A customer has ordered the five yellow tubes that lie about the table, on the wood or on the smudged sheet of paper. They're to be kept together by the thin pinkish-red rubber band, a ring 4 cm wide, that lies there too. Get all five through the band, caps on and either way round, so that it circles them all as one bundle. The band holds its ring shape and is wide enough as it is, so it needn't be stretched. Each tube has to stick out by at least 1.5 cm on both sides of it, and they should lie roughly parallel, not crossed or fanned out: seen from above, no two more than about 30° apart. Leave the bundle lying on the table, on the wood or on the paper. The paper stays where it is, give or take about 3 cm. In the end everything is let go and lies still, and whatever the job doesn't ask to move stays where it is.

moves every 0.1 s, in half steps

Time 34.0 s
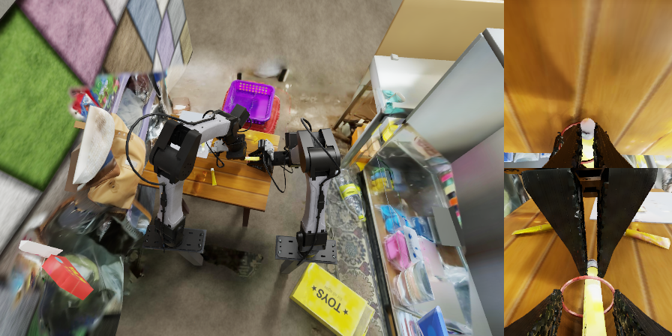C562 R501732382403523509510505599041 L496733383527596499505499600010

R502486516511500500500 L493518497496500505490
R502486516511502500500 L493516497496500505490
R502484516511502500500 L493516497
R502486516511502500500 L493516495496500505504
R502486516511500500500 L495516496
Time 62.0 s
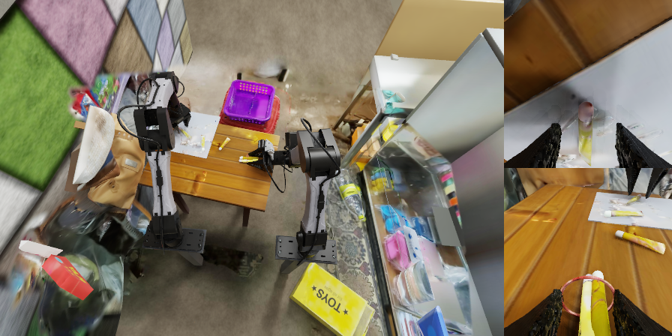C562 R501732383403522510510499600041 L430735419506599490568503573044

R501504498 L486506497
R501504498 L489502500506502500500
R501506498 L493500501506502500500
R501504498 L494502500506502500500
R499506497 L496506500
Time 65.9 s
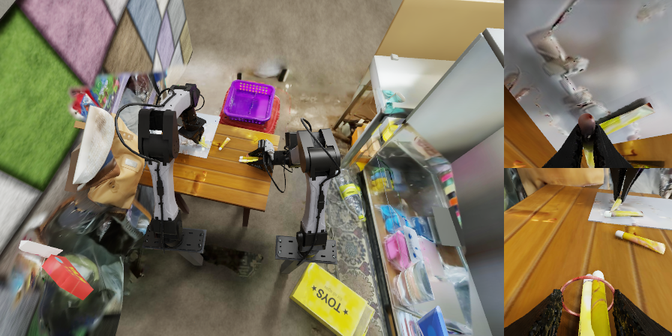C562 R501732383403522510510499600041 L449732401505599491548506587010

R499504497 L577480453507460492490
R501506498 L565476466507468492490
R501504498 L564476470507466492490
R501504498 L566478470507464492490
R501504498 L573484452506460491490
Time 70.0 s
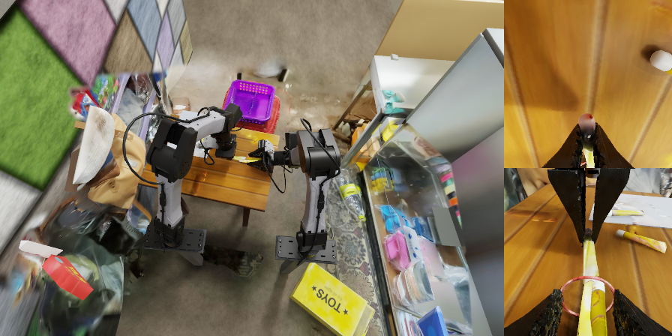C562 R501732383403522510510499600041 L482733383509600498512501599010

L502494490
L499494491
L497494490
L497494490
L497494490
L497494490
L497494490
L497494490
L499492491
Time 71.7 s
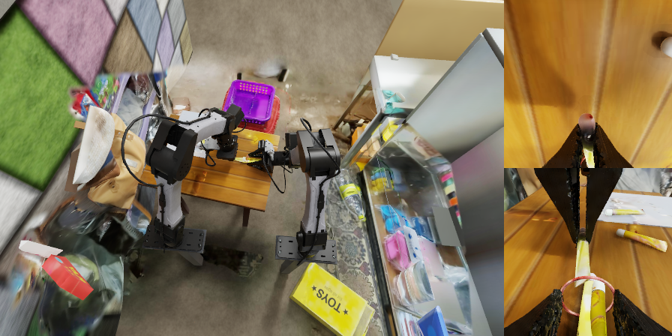C562 R501732383403522510510500600041 L485732382510599498513501599010

L537516509
L534520507
L535522505
L530520506
L524516505
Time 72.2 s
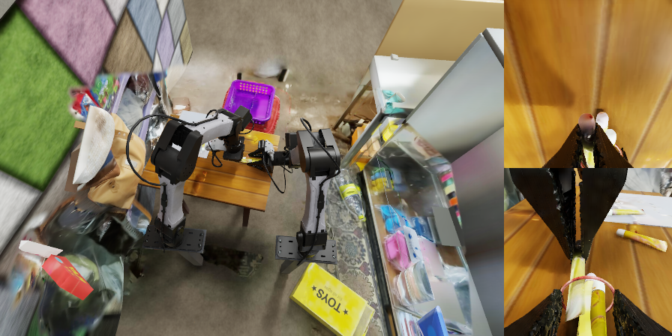C562 R501732383403522510510500600041 L491732380511599498514501599010

L518512503
L518510503
L520508499
L520508499
L519508501
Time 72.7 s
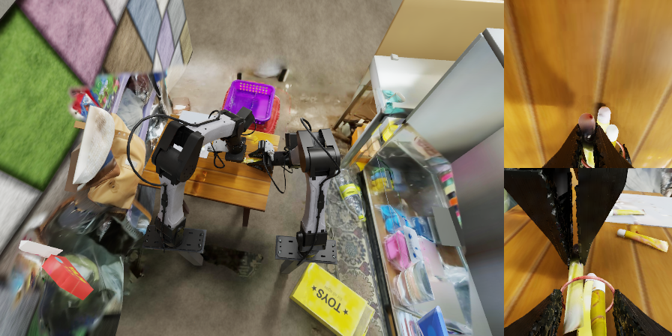C562 R501732382403522509510500600041 L492732380510599498512501599010

L521510502
L518510503
L516510504
L516510504
L516510504
L513510505
L513510505
L513510505
L513510505
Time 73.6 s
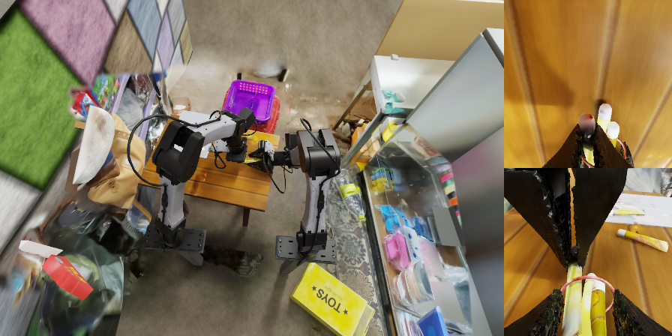C562 R501732382403522509510500600041 L493732380510599499512500599010

L513510505
L510510502
L501510498
L494508498
L494508500
L494508500
L494508500
L494506500
L494508500
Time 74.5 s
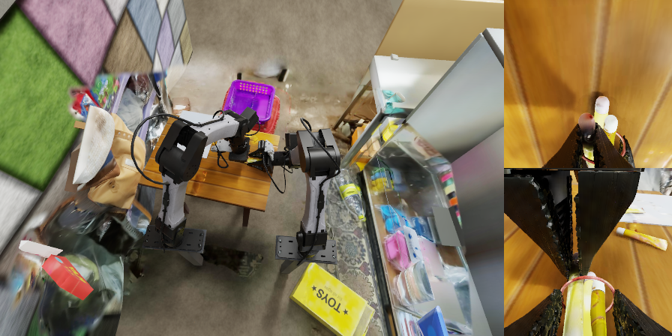C562 R501732383403523510510500599041 L495733380511599498513500599010

L494506500
L494504500
L494504500
L494504500
L494504500
L494504500499500504514
L494504500499500504508
L494504500499500502506
L492504499
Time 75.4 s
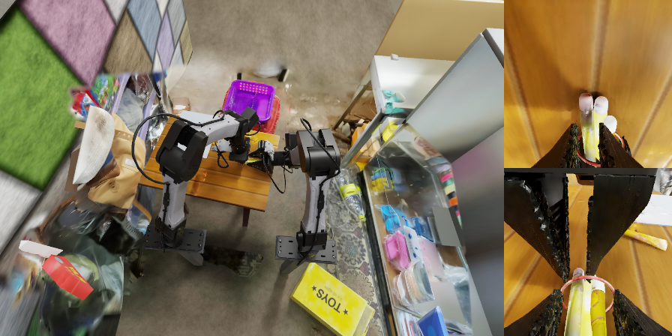C562 R501732383403523510510500599041 L496733380511599498513500599019

L492504499
L493504497
L492504499
L488496502497500490500
L484486507496500479500
L488486513494498467500
L491488518495496464500
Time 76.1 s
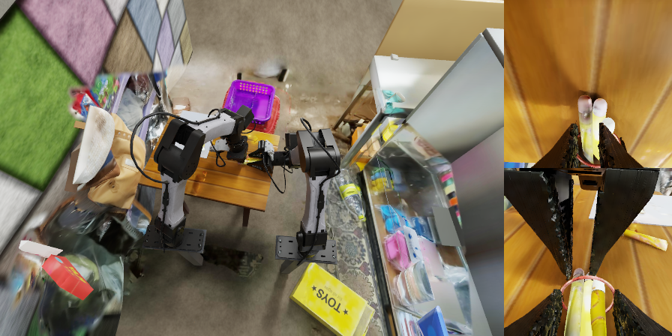C562 R501732382403523510510500600041 L494733381519598494511504599019

L498486514499498470500
L508484512502500468500
L512484513503498467500
L507486514504498469500
L506486513505498476500
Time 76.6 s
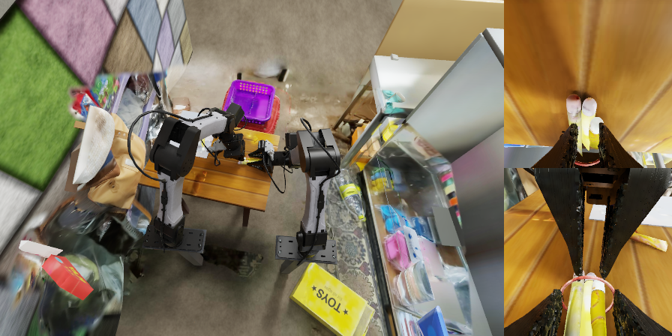C562 R501732382403522510510500600041 L495733383535593492509505599019

L507488509507500483500
L507488503506502490500
L504488501506502491500
L499490502505500493500
L497490501504500495500
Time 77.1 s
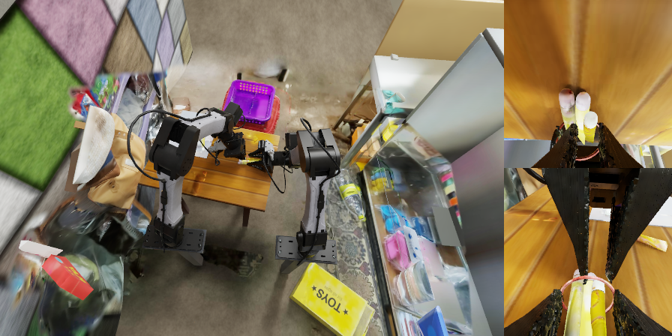C562 R501732382403522510510500600041 L496733384539592493509504600019

L497492501506500496500
L497492501506500496500
L495492502506500496500
L495492502
L494492500
L494492500
L494490500
L496490500
L496490500
L495496502
L495502502
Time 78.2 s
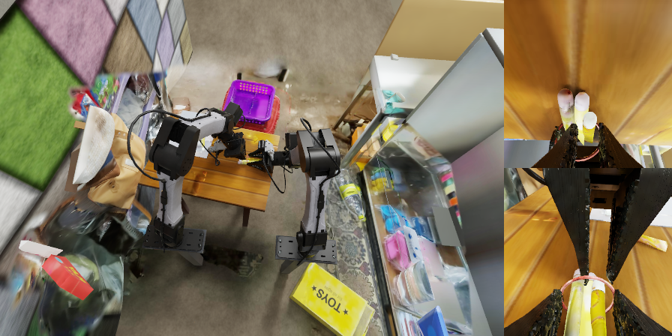C562 R501732382403522510510500600041 L497733384539592493509504600019

L495508502
L495508502
L495510502
L496516500
L494518498
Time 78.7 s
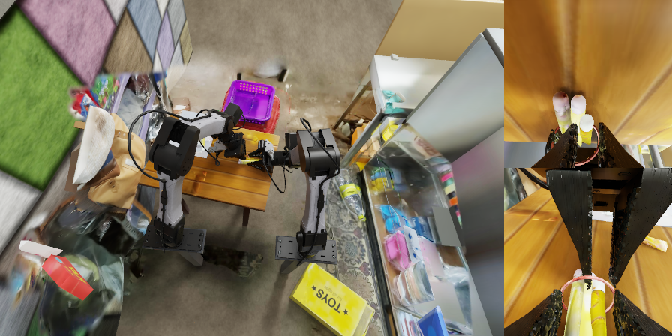C562 R501732382403522510510500600041 L497734385540592494509502600019

L494518498
L494514500
L494512500
L493512497
L493512497
L493514497
L493514495
L493514495
L493514495
L491514496
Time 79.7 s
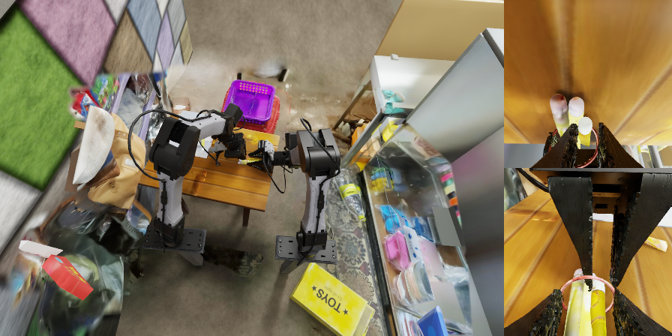C562 R501732382403522510510500600041 L497735385540591495509501600019

L491512496
L493510497
L494508498
L494508498
L494508498
L494506500
L494506500
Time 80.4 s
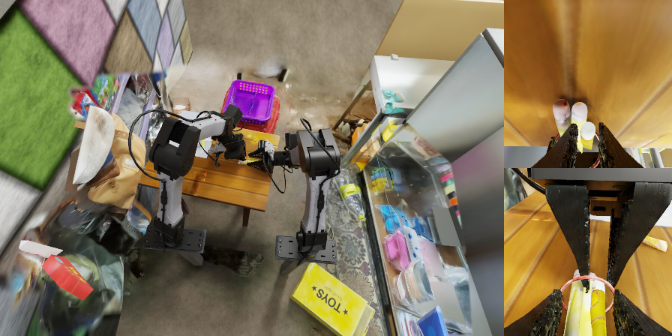C562 R501732382403522510510500600041 L497735385540591495509501600019

L496506500
L496506500
L496506500
L494506500
L494506498
L494504498
L496502500
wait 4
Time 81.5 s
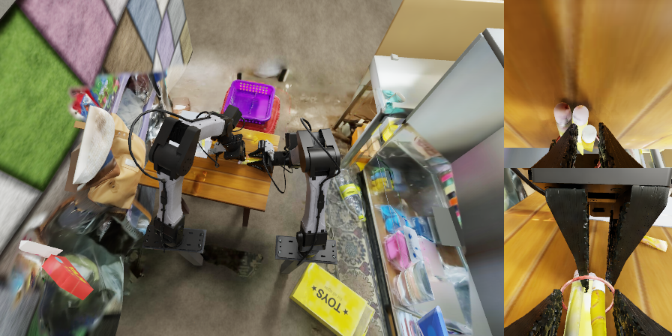C562 R501732382403522510510500600041 L496736385540591495509501600019

hold
hold
hold
hold
L500502500500500500489
L500502500500500500489
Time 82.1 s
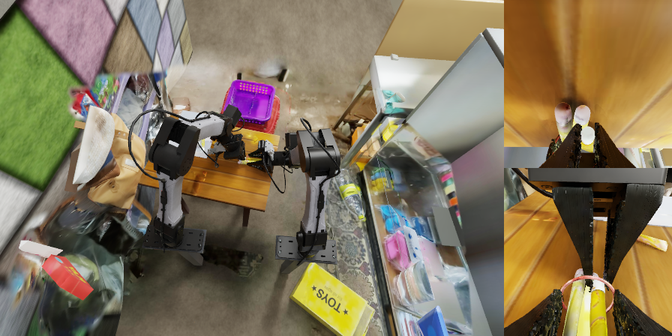C562 R501732382403523510510500600041 L496736385541591495509501600012

L498502499499500502495
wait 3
L492498499
L485492500
L475492503
L469490503
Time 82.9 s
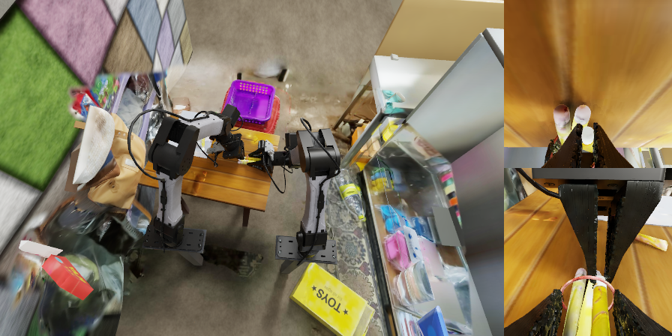C562 R501732382403523510510500600041 L495736385542591495509501600011

L472492500
L480492496
L484492496499500504508
L487492495499500504508
L489492496499498504506
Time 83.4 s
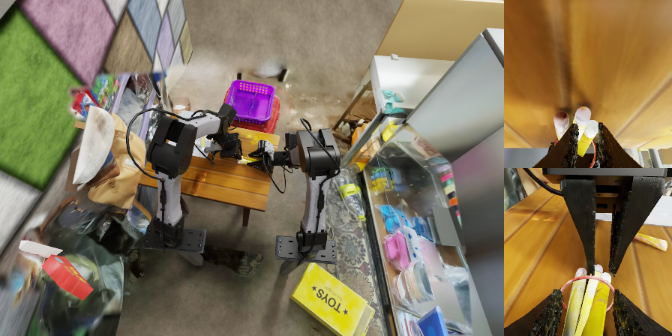C562 R501732382403523510510500600041 L493736386542591495509501600018

L491492494
L492492493
L492492493
L476464495500504506500
L460434497501508509500
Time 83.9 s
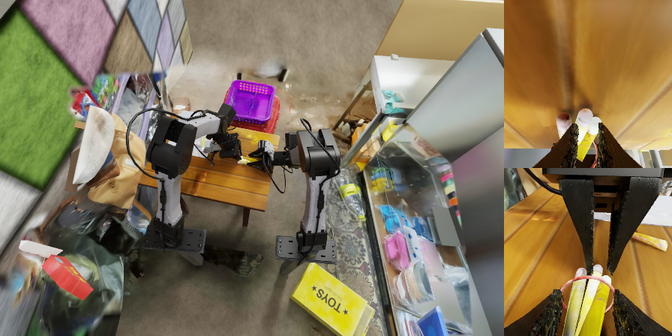C562 R501732382403523510510500600041 L492736385541591493510503599018

L452434502502522516500
L452436511508534523500
L453450509512544529505
L449470499511548532505
L442484494509548536505
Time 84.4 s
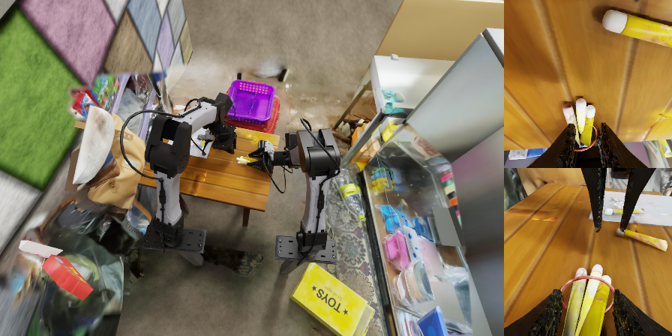C562 R501732382403523510510500600041 L485728388531595492530499595022

L441490496508548538500
L442492500511550537500
L443490503514550536500
L442488505515550536505
L443486507518550535500
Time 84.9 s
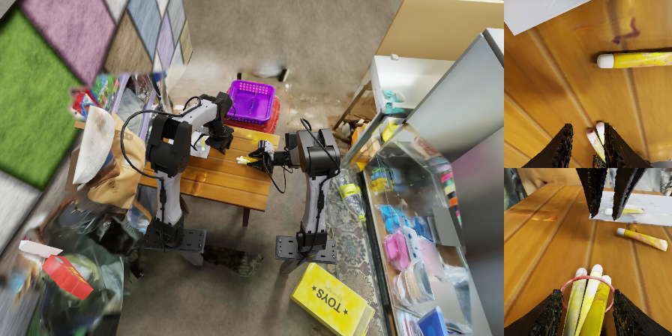C562 R501732382403523510510500600041 L477728389513599492555499583027

L444482510521550534500
L444480512524550531500
L444476512527550530500
L446468517533552526500
L449458529539552522506
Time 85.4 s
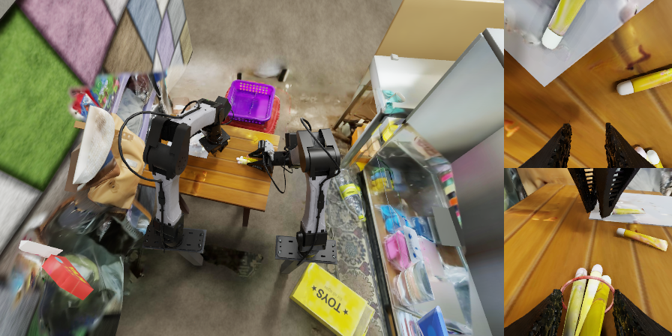C562 R501732382403523510510500600041 L469730388497600498578503563030

L452456534541552521506
L452460539542550519506
L451462541544550520500
L453462541545550516500
L456458545546550514500
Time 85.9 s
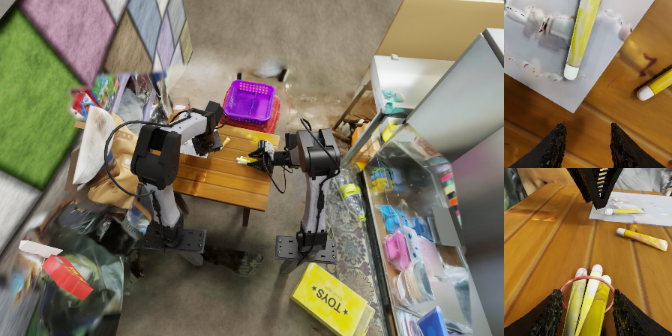C562 R501732382403523510510500600041 L461730388493599515593501536036

L459456548549548513500
L459456553549548511500
L471474551542538508505
L482488549535526505505
L496496548527516502500
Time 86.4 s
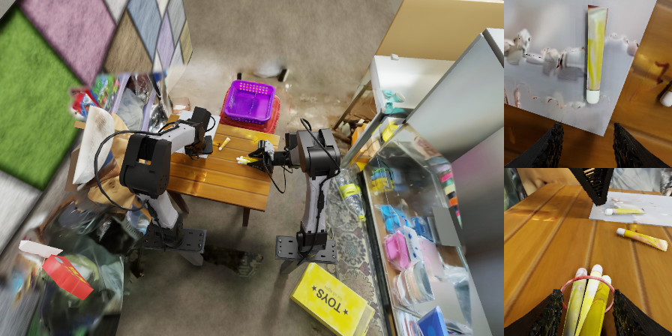C562 R501732382403523510510500600041 L454731390495595530599500514041

L501498541523510501500
L500500539519506501500
L498504532514504502500
L498504527513504501500
L498488525514502502500
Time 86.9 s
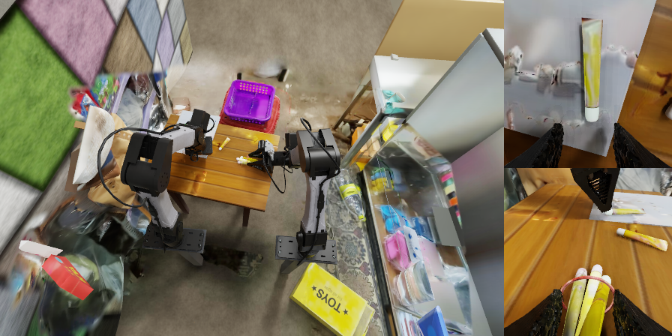C562 R501732382403523510510500600041 L454734393496594535600500510041

L500472528516500502500
L502470527514498502500
L500470526514498502500
L503470525515498500500
L503470525515498500500
L503470525513498499500
L503470525515498500500
L503472525514498502500
L500472526514498502500
L500470526514498502500
L503470525513498499500
L503470525513498499500
L503470525513498499500
L502470527514498502500
L502482527514496502500
L503490529514496502500
L503498529513494499500
L502500527513494501500
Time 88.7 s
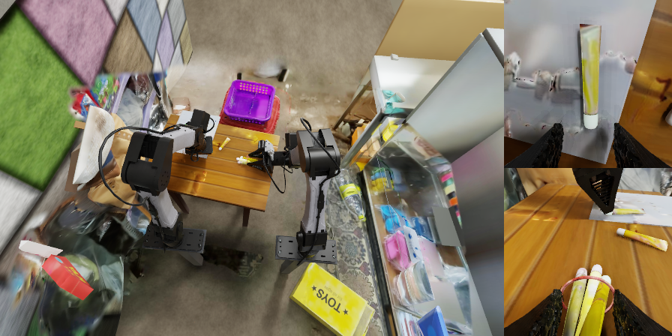C562 R501732382403523510510500600041 L454735394497593536600500509041

L501502524511494500500
L501502524511494500500
L498502525511494500500
L500504522511494500500
L503506520511496500500
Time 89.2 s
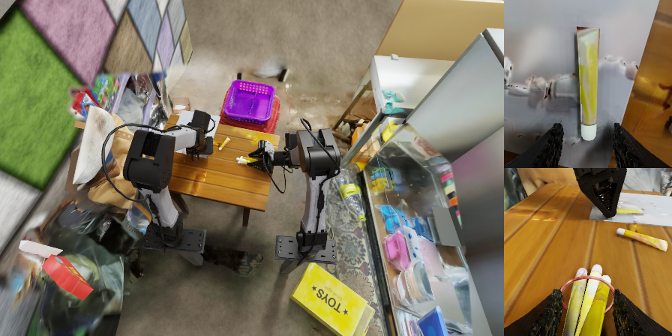C562 R501732382403523510510500600041 L454736395497593537600500509041

L501504518510496502500
L500504515508496501500
L499504513508494501500
L498504510506494500500
L498504510506496502500
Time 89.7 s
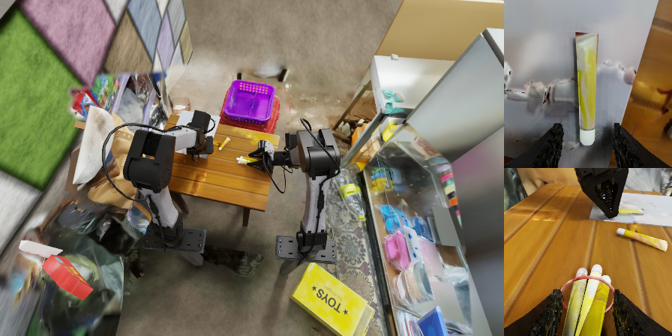C562 R501732382403523510510500600041 L454736396497592539600499509041

L498504510506494502500
L498504510506496502500
L498504510506496502500
L498504510506494502500
L498504510506496502500
L498504510506494502500
L498504510506494502500
L498504510506494502500
L496504509506494502500
L497508514506494502500
L497510518506494502500
L496512520506494502500
L496514520506494502500
L498514521506496502466
L499514519506496502466
L507514516505498498483
L508512512
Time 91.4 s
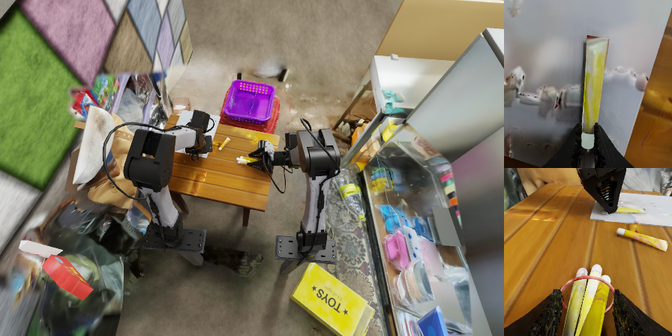C562 R501732382403523510510500600041 L452736397494591540599502511011

L511512511
L509512510
L518472499501510496490
L527432487501522496490
L530426484501536496490
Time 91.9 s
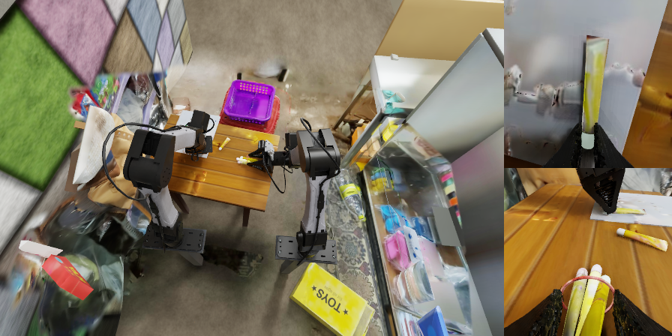C562 R501732382403523510510500600041 L453736396496592538600502507011

L530418489504546495490
L529432503510552496490
L525448508510556496490
L524458510512558496490
L520460510512558496490
